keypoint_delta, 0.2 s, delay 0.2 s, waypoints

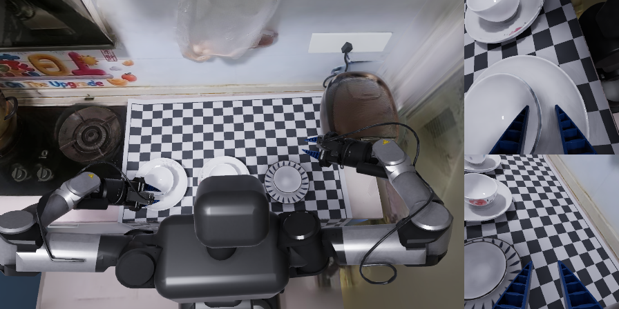R 254 1028 416, -70 59 39, 29 -26 92, 32. L -302 1144 261, 67 74 11, -13 26 -96, 32. Camera 1206, -1 94 35, 100 1 0

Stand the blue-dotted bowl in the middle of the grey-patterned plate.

R500500500499501496501499504 L484462493500501496500499505
